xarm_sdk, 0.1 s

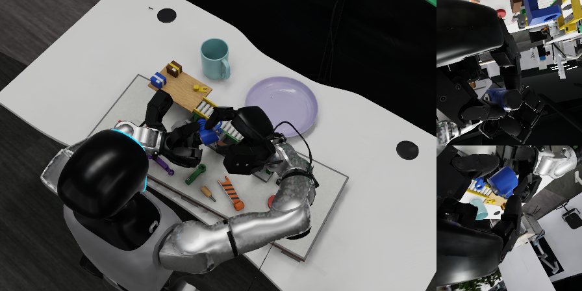R 269 -15 273, -40 65 -65, 36 76 54, 42, tips -11 58 132, -10 110 130, -48 45 62. L 292 30 242, 11 -53 84, -63 62 47, 23, tips 6 -74 130, 7 -100 129, -40 -46 63. Camera -286 -384 1383, 42 27 -86, 55 -84 0
right.set_servo_cartesian([268.8, -14.6, 272.5, 139.9, -32.5, 178.7])
right.set_gripper_position(346)
right.move_thumb(-10.7, 58.2, 132.4)
right.move_index(-9.9, 110.2, 130.3)
right.move_middle(-47.7, 45.3, 62.5)
left.set_servo_cartesian([292.2, 30.2, 242.4, 29.3, -15.5, 36.8])
left.set_gripper_position(193)
left.move_thumb(5.5, -74.3, 130.0)
left.move_index(6.7, -100.5, 129.4)
left.move_middle(-40.0, -46.1, 63.0)

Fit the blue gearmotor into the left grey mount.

right.set_servo_cartesian([275.7, -9.4, 272.1, 138.6, -25.6, 173.7])
right.set_gripper_position(391)
right.move_thumb(-10.6, 58.8, 132.3)
left.set_servo_cartesian([292.1, 30.1, 242.4, 29.3, -15.5, 36.8])
left.set_gripper_position(0)
left.move_thumb(5.5, -74.5, 129.9)
left.move_index(6.7, -100.5, 129.5)
